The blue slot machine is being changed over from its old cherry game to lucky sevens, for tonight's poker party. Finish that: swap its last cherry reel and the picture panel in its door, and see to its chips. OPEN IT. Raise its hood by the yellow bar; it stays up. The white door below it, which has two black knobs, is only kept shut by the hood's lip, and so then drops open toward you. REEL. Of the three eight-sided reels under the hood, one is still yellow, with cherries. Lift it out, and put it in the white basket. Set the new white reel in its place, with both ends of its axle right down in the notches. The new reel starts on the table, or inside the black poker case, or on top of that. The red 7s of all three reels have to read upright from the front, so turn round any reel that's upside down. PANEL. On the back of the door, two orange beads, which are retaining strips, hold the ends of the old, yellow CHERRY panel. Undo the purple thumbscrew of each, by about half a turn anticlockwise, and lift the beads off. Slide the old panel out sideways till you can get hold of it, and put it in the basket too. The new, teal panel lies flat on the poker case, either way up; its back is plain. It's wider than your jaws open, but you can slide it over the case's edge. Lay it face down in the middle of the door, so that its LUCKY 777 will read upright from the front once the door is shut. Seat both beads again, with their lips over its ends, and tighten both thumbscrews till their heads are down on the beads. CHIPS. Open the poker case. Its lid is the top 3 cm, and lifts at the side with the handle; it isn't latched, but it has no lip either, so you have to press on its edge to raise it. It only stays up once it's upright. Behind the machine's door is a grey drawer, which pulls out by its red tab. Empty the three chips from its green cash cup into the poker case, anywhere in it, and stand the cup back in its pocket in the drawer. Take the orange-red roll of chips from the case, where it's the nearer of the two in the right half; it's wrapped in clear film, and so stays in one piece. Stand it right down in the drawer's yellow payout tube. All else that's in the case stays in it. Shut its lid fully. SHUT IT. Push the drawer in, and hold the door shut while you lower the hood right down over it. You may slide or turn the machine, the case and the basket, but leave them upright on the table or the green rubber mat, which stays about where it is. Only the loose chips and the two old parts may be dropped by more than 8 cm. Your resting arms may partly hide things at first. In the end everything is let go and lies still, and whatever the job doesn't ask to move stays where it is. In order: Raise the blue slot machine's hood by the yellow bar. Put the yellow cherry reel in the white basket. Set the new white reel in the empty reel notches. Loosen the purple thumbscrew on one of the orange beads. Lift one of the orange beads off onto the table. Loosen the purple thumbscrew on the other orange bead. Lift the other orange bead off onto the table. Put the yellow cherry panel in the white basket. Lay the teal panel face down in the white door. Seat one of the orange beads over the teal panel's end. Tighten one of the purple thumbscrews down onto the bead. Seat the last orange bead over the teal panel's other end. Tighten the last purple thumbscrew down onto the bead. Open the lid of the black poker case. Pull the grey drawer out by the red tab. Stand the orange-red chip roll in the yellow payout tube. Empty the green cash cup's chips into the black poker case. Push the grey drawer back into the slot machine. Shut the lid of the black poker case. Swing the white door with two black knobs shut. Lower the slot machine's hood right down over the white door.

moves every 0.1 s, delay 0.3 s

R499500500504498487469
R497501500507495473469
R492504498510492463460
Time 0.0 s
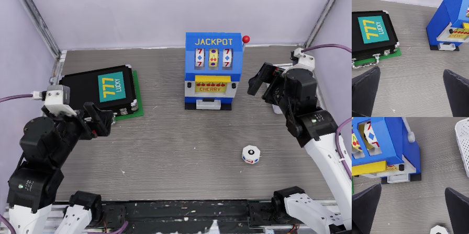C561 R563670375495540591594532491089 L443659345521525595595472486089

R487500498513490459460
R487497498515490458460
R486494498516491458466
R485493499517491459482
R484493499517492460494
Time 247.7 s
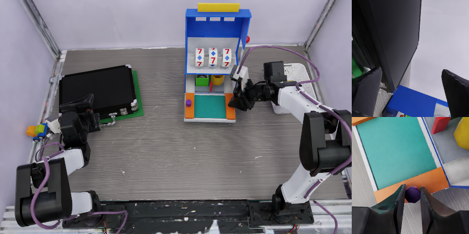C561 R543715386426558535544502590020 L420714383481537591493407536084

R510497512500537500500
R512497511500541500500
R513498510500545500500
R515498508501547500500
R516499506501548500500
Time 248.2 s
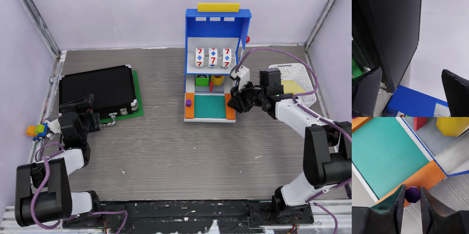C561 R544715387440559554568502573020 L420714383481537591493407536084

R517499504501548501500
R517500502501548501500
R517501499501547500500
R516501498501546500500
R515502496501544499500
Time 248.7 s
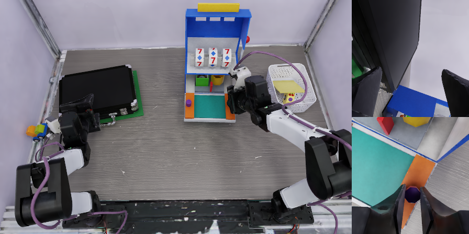C561 R545716388472560575594501534020 L420714383481537591493407536084

R513502496499541498500
R512502495499538498500
R510502494499533498500
R508502494499529498500
R507502494499526497500
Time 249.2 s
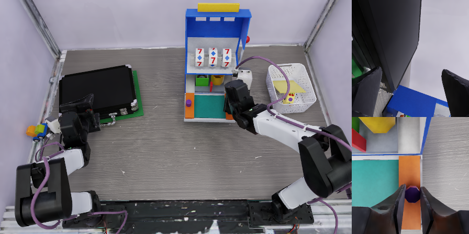C561 R546716389508559580599502489020 L420714383481537591493407536084

R506502493499524496500
R506501493499522496500
R505501493499520496500
R505501493499518496500
R504501493499517496500
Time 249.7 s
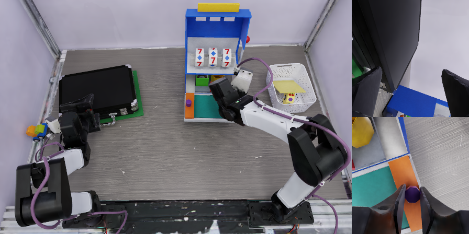C561 R547716389531560573591503459020 L420714383481537591493407536084

R504501493500517496500
R503501493500516496500
R501500496500513496500
R498499499500511496500
R498499499500507496500
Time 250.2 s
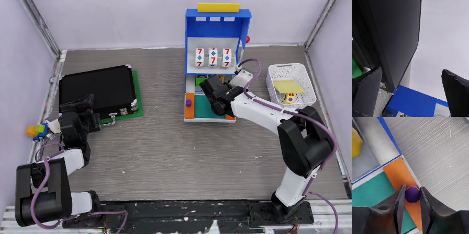C561 R548716389544561566582503443020 L420714383481537591493407536084

R498499499500504496500
R498499499501502497500
R497499499501501497500
R497499500501501496500
R497499500501501496500
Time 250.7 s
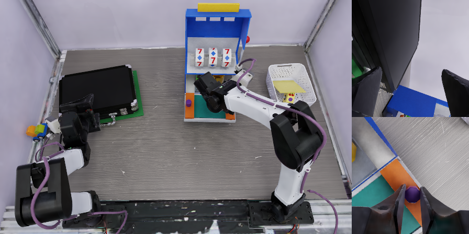C561 R548716388552562559575502433020 L420714383481537591493407536084

R497499500501500497500
R498499499
hold
hold
hold
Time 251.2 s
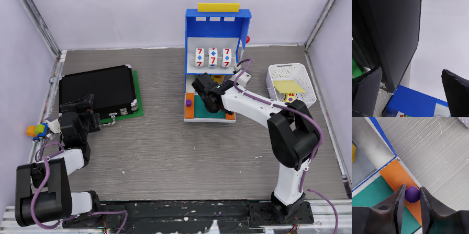C561 R548716388554560559574500432020 L420714383481537591493407536084

R499500500500500500526
R499500500500500500526
R499500500500500500520
R502499503
R503499503
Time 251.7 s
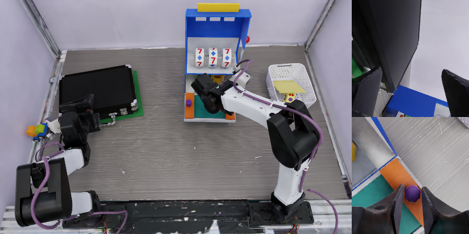C561 R548716388554559559574499433034 L420714383481537591493407536084

R502499503
R502498503
R496494507500494501500
R489489512500488501500
R485486515502472501500
R484484516504459500500
R488485510504449500500
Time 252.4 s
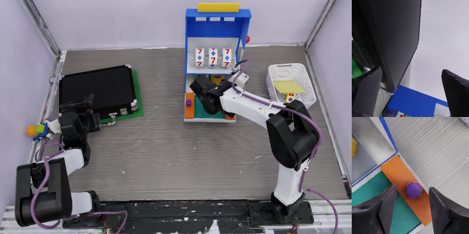C561 R547716388553560560576498435045 L420714383481537591493407536084

R486482511506444501500
R482485509506442501500
R480490505506440500500
R479492501506439500500
R479493498507438501500
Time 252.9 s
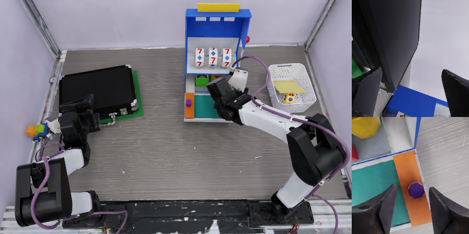C561 R545716388522563575596498473045 L420714383481537591493407536084

R481492496507439502500
R482491493508440503500
R485490494508445503500
R488492494508451503500
R493493498506464502500
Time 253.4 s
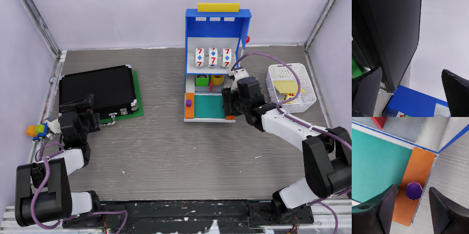C561 R544718387478565573596501528045 L420714383481537591493407536084

R495493504505475501500
R495493503505483501500
R495493501504489501500
R495493500504492502500
R495493500504493502500
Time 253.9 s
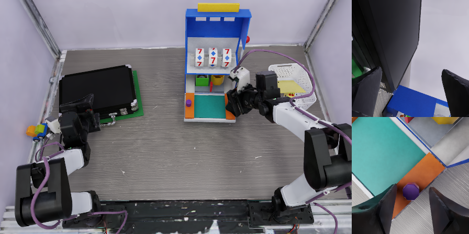C561 R545718386446562557574502568045 L420714383481537591493407536084

R496493501504494502500
R496493501504495502500
R496494502503496502500
R497494502503497502500
R498495503502498501500
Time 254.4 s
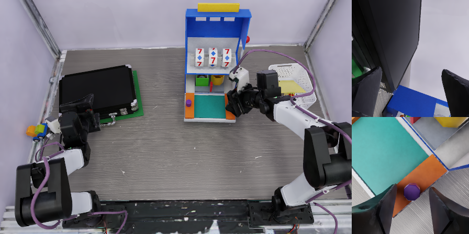C561 R544717386443562554570501572045 L420714383481537591493407536084

R499496503
R500496503
R500498502
R500498502
R500498502
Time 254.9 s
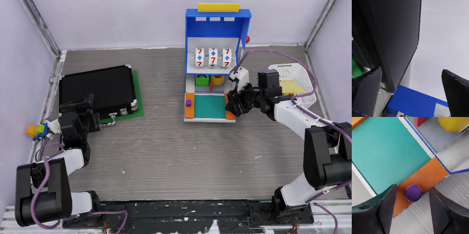C561 R543717386440560553567501574045 L420714383481537591493407536084

R500499502
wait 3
R500501500500501500494
R500501500500501500494
R500501500500501500488
R501501499500501500488
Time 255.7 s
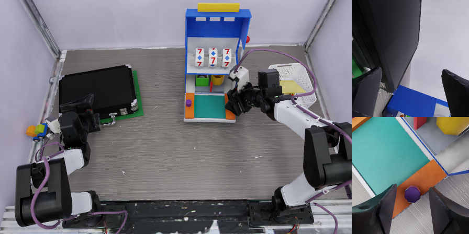C561 R543716386440560553567501574045 L420714383481537591493407536084

R501502499499501500488
R501502498499501500488
R501502498499501500488
R501503498499501500488
R501502498499501500489
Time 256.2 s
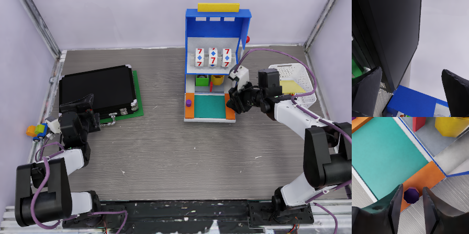C561 R543715387440559554567500574027 L420714383481537591493407536084

R501502498499500500494
R501502498499500499494
R505501503499516500494
R510500509499532501504
R513500508500542501500
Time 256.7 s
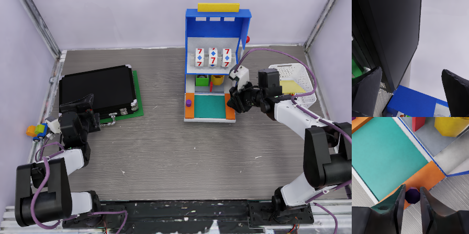C561 R543715387440559554567500574020 L420714383481537591493407536084

R516500507500546500500
R517501504500547500500
R517502502500547500500
R517503500500546499500
R518503498500546499500
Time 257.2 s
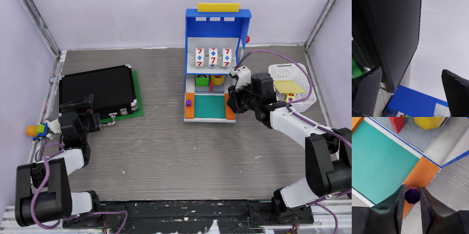C561 R544715388460559570587502548020 L420714383481537591493407536084

R517504496500544499500
R515504494499543499500
R513505493498539498500
R512505492497535498500
R510505492497531498500
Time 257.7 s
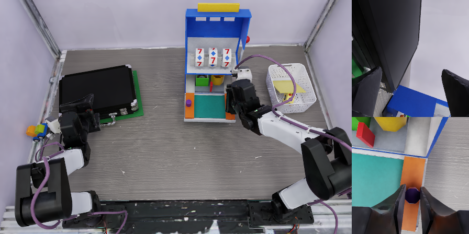C561 R546715389496558581600502503019 L420714383481537591493407536084

R509505491497529499500
R507505491497526499500
R507505490497524499500
R506505491498522499500
R505505491498520499500
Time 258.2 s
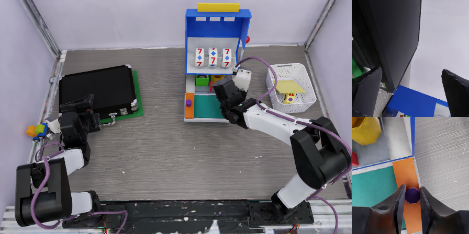C561 R547715390525559577595501468020 L420714383481537591493407536084

R502504494498517499500
R499503496498514499500
R498503497499510499500
R498503497499507499500
R498503497500504500500
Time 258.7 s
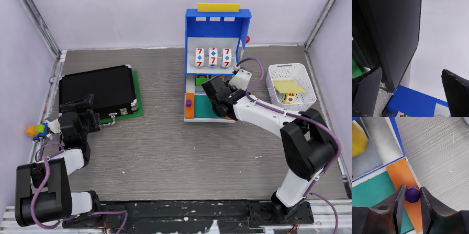C561 R548716389540559570586501450021 L420714383481537591493407536084

R498503497
R497503497499502500522
R497503497499502499522
R498502497499501499518
R500499498
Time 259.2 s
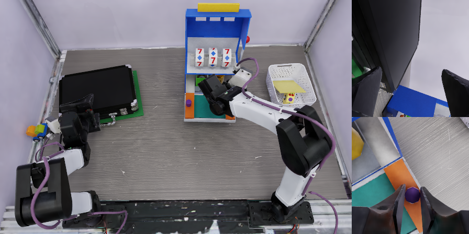C561 R548716389545559567583500443021 L420714383481537591493407536084

R502496499
R503495501
R502495501
R503489500500499498500
R505484498499499497500
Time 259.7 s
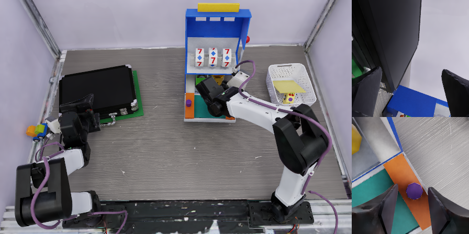C561 R547717388546560565581501442042 L420714383481537591493407536084

R503480499
R502478501501500499500
R502482501
R503487499
R504490498
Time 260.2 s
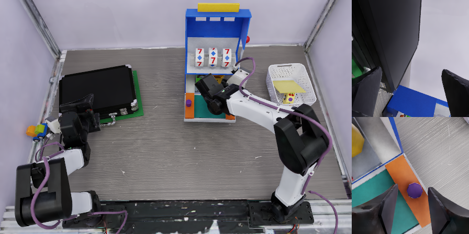C561 R547715388546561564581500442042 L420714383481537591493407536084

R504491499
R503491500
R503491500
R503492500
R502495500
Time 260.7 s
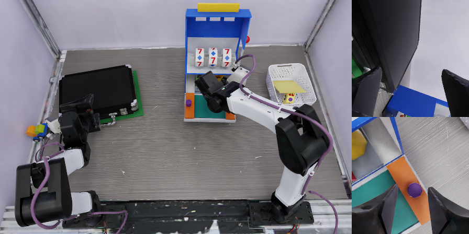C561 R547713388547561564581499442042 L420714383481537591493407536084

hold
R501503500
R501503500
R501503500
R501503500
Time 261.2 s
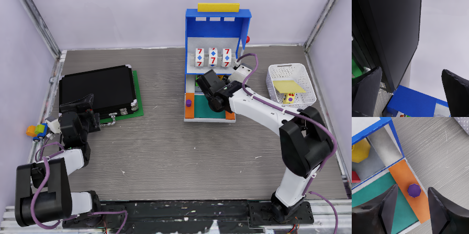C561 R547710389546559566581501442042 L420714383481537591493407536084

R500503500
R500503500
R500503500
R501503500
R500503500
R501493493497499499500
R502484485495498498500
R494471480493493499508
R484457478494487502508
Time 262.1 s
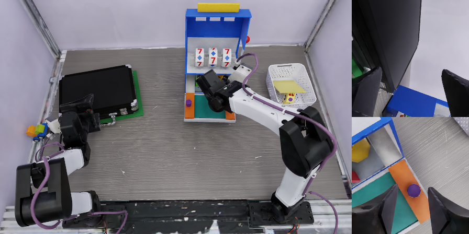C561 R547710388546559566582500442042 L420714383481537591493407536084

R468445476495480506517
R459443474494475509512
R453452478495474509517
R450463483496473509510
R443478489498472508507
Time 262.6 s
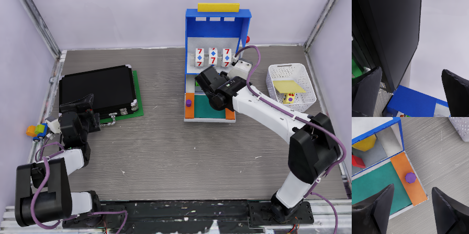C561 R544699383540562568587497451056 L420714383481537591493407536084

R436486494500470508500
R422492500504467509500
R410496505507463510500
R402503507507461510500
R399511507506459509500
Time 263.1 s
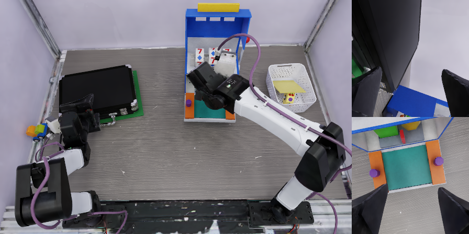C561 R526688378515565574598502479069 L420714383481537591493407536084

R399514505506459508500
R398512504508458509500
R401509505511458510500
R404504508514458512500
R415507514517459513500
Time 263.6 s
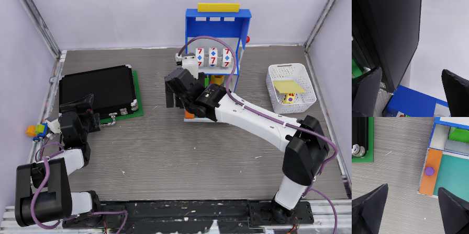C561 R497693380479562576598507521069 L420714383481537591493407536084

R423510518520459514500
R436518519520462513500
R448529518519464511500
R464534517516471508500
R472533515513475507500
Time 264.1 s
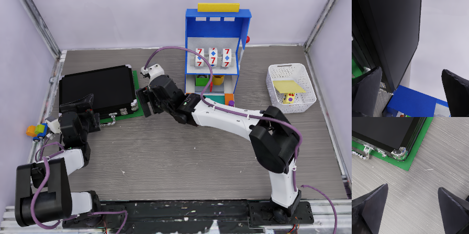C561 R470705383445552566579507561069 L420714383481537591493407536084

R479522510510481506500
R482513506507485506500
R486501503505489506500
R488494501504492507500
R489489501504493507500
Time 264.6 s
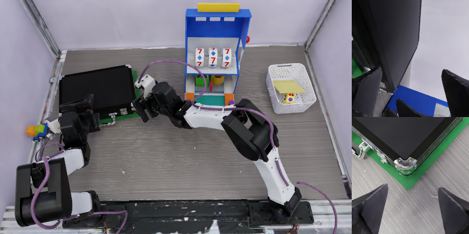C561 R462723389430545555562500579069 L420714383481537591493407536084

R490489501503494507500
R491491500502494506500
R492492500502495505500
R493494500501495505500
R495496500501497503500
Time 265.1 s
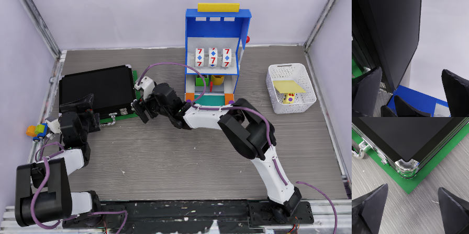C561 R460725389427542553559499581069 L420714383481537591493407536084

R497498499
R498499499
hold
hold
hold
